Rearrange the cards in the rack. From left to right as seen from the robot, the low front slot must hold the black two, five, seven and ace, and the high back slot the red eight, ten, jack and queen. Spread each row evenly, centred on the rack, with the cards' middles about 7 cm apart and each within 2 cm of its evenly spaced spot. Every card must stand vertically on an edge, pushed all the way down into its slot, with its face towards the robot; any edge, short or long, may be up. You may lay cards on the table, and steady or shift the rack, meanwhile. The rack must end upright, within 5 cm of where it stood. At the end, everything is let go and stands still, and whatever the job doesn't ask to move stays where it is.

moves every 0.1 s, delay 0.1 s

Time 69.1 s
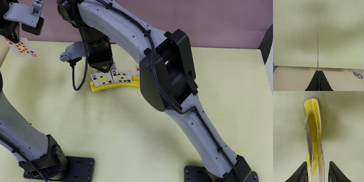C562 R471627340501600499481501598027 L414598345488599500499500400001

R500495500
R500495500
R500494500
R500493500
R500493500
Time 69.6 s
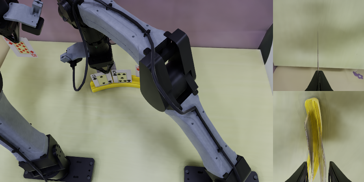C562 R471627340501600499482501598027 L414598345488599500499500400001

R500496500
hold
hold
hold
R500501500500500499479
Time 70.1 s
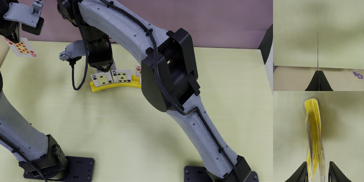C562 R471625340500600500482500598027 L414598345488599500499500400001

R500500501500500499479
R500500501500500500486
R499500502
hold
hold
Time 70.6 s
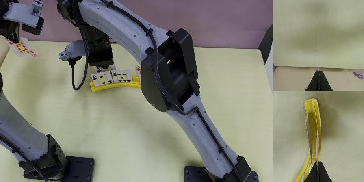C562 R471625340500600500482500598001 L414598345488599500499500400001

hold
R500491500501500501500
R500481500502500502500
R503458497506500506500
R505439495510500510500
R508432492512500512500
R509435490511500511500
